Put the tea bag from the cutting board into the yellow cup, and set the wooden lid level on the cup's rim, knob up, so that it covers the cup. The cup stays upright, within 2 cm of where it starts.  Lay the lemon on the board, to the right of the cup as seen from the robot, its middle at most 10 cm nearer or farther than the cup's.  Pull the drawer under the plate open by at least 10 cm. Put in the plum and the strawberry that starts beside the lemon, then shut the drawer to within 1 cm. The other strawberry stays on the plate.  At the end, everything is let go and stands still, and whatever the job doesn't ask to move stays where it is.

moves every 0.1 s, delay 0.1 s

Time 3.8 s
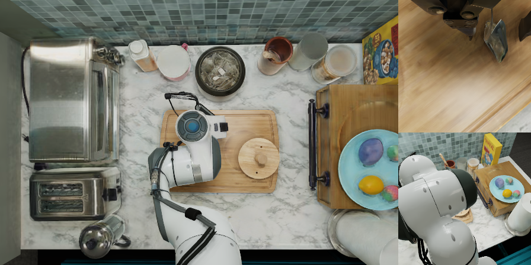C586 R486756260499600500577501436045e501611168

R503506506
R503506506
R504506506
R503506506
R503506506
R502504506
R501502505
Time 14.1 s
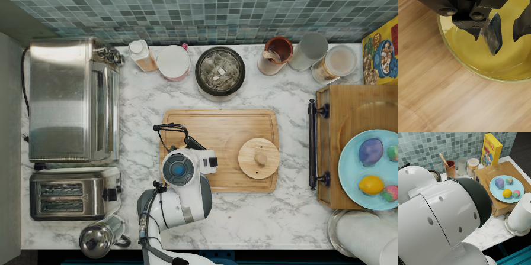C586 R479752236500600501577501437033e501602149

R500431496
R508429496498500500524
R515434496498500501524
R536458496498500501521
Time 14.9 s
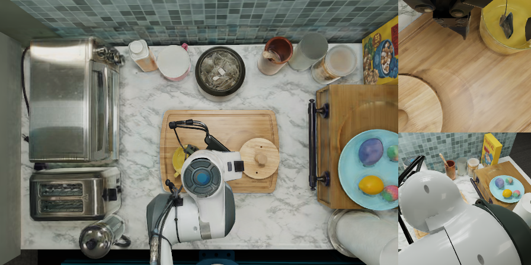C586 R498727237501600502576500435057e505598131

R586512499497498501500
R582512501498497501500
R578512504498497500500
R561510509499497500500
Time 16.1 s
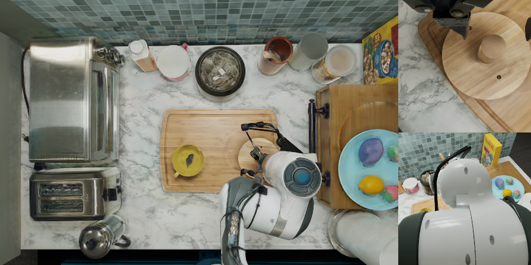C586 R539731235500600500576500435057e511599136

R501503506
R500502504
R499501502
R498499501
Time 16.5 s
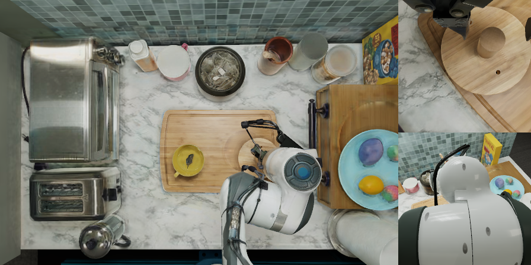C586 R540732237500600500577499437057e511599138

R498499500
R498499499
R498499499
R499499498
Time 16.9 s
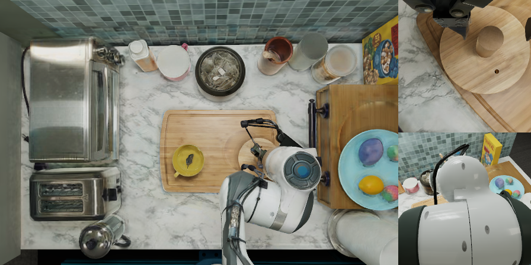C586 R540732238500600500577500437057e511599139

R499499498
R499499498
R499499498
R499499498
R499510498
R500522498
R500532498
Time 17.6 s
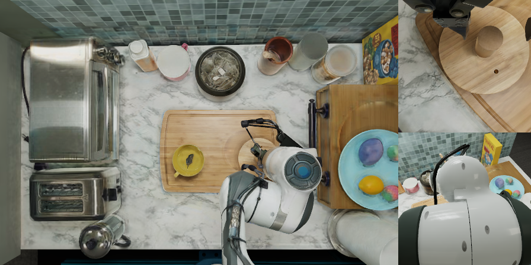C586 R540732238500600500577500437057e511599139

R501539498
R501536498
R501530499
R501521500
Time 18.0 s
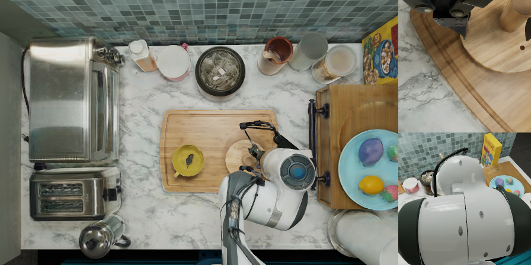C586 R540741237500600500577501436057e512600143

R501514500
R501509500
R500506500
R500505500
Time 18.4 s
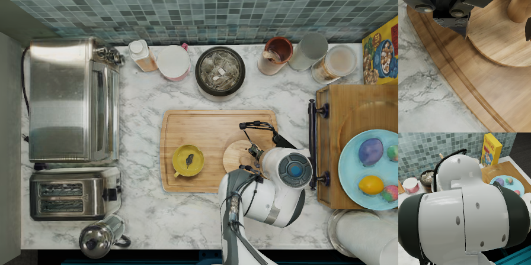C586 R540744237500600500577500436057e512601147

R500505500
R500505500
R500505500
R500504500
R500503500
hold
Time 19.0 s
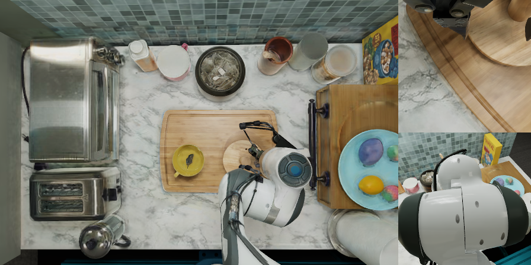C586 R540745237500600500577500437057e512601147

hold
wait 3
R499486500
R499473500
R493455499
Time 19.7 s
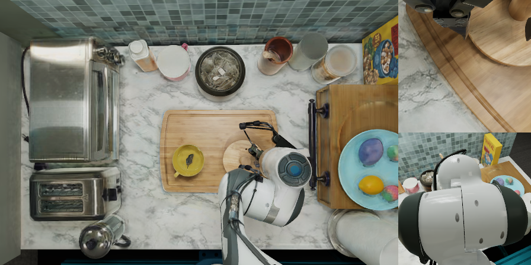C586 R540745237500600500577500437057e512601147

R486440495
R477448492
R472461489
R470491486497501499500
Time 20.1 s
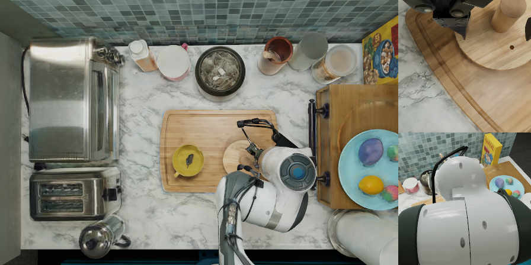C586 R536733239499600502578503437057e511599139

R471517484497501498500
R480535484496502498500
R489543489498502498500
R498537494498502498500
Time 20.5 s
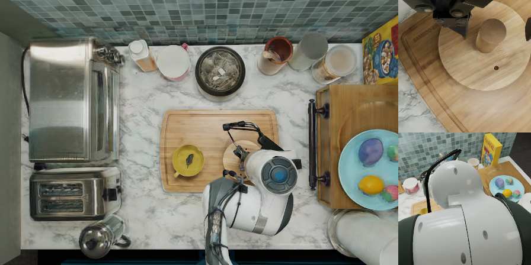C586 R527735236498600501578502438057e509599137

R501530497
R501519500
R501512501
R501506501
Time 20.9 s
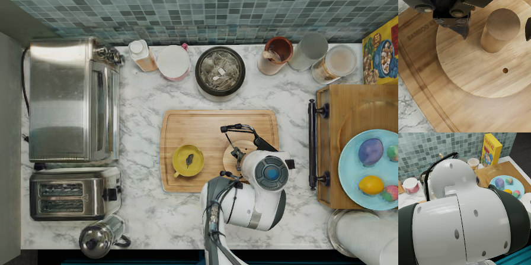C586 R527745235499600500578501438057e510600143

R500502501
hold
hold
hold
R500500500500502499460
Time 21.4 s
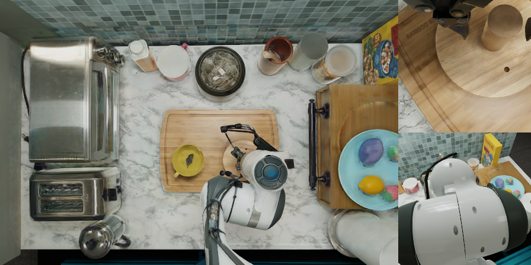C586 R527746235499600500578501438057e510600144

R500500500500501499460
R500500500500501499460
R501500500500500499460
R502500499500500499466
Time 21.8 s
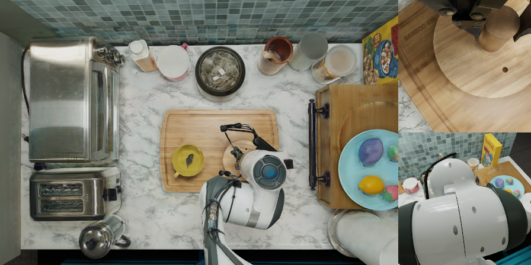C586 R526746235499600500577501436032e510600144

R503500499500500499468
R503500499500500499468
R503500499500500499468
R503500499
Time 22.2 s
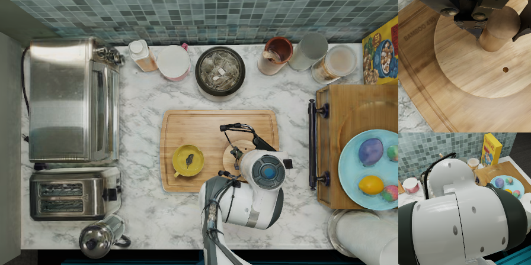C586 R526745235500600500577500436031e510600144

R503500499
R501501499
R500501499
R499486499
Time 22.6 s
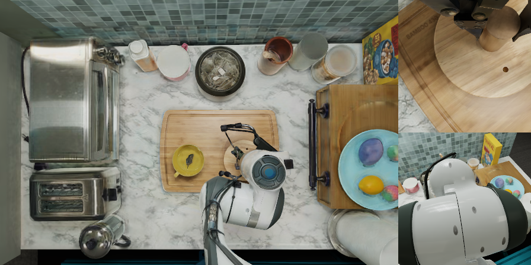C586 R527745235500600500577500436031e510600144

R499472499
R495446499
R490421498
R470415499
R451419498
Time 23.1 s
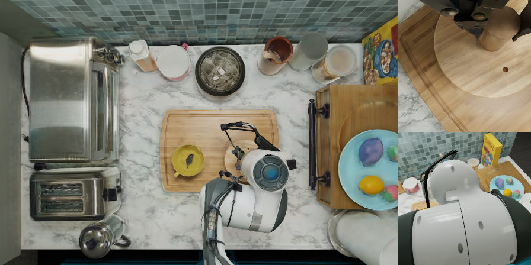C586 R527735236501600500577499436031e509599137

R426443496
R410465495
R403482495
R402491496498499502490
